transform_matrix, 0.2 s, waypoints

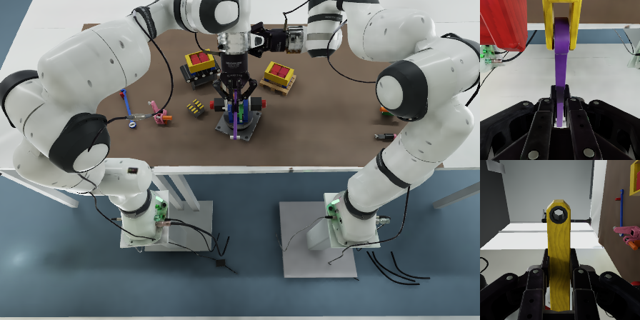R 480 34 295, -2 100 0, -1 0 -100, 23. L 197 36 298, -50 -1 -87, 1 -100 1, 10. Camera -294 6 982, 42 2 -91, 1 -100 -2
right matrix: 1.000 -0.007 -0.019 0.480 0.019 -0.002 1.000 0.034 -0.007 -1.000 -0.002 0.295; gripper: 0.023
left matrix: 0.866 0.010 -0.500 0.197 0.004 -1.000 -0.012 0.036 -0.500 0.008 -0.866 0.298; gripper: 0.010

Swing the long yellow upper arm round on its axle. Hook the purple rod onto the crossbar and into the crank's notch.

right matrix: 1.000 -0.008 -0.016 0.481 0.016 -0.002 1.000 0.032 -0.008 -1.000 -0.001 0.295; gripper: 0.000
left matrix: 0.924 0.019 -0.382 0.197 0.013 -1.000 -0.018 0.034 -0.382 0.012 -0.924 0.289; gripper: 0.000
